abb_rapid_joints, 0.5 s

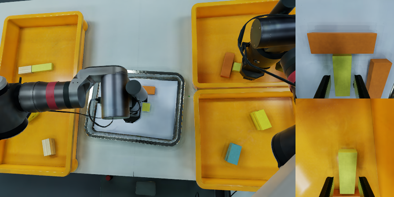R joints -49 -56 35 -55 -68 67 17, 381 -427 29, 1 0 -100, -97 25 -1, 36. L joints -71 15 -75 -81 47 81 -80, 246 -46 27, 0 0 -100, 100 -8 0, 35. Camera 154 -198 720, 17 16 -97, 3 -99 -15
T_ROB_R: MoveAbsJ [-49.5,-56.4,35.0,-55.3,-68.1,66.5,17.0], vmax, fine, tool0;
T_ROB_R: g_MoveTo 36.0;
T_ROB_L: MoveAbsJ [-70.8,15.4,-74.5,-81.2,46.8,80.5,-80.0], vmax, fine, tool0;
T_ROB_L: g_MoveTo 34.8;

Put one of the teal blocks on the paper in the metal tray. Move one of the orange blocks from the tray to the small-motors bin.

T_ROB_R: MoveAbsJ [-35.2,-76.3,31.2,-91.2,-73.7,69.5,11.5], vmax, fine, tool0;
T_ROB_R: g_MoveTo 53.5;
T_ROB_L: MoveAbsJ [-72.6,17.2,-72.5,-85.1,48.8,83.5,-80.7], vmax, fine, tool0;
T_ROB_L: g_MoveTo 47.3;
